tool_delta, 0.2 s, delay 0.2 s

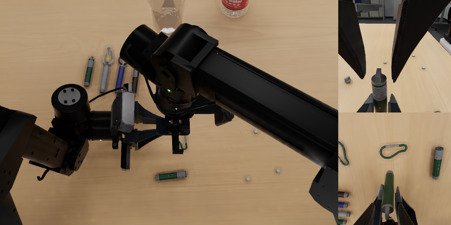R -34 749 265, -12 99 0, 2 0 -100, 20. L -44 789 263, 100 9 1, 1 0 -100, 12. Camera 864, -5 94 35, 100 5 0

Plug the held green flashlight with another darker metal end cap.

R500500482500499500501 L500499500501500499488
